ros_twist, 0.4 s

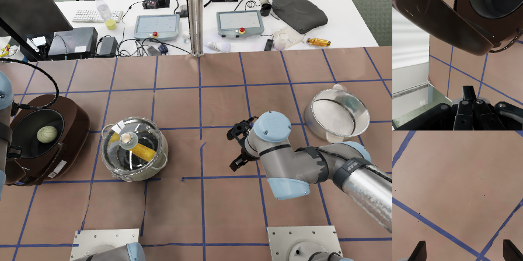R 358 -167 109, 0 0 -100, 58 -81 -1, 88. L 292 504 408, -14 70 -70, 14 -69 -71, 0. Camera 182 -2 803, 40 3 -91, -2 -100 -4

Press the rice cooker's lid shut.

right_twist: {linear: {x: 0.000, y: 0.000, z: 0.000}, angular: {x: 0.00, y: 0.00, z: 0.00}}
right_gripper: {position: 0.088}
left_twist: {linear: {x: 0.039, y: 0.092, z: 0.014}, angular: {x: -0.32, y: 0.00, z: -0.35}}
left_gripper: {position: 0.000}
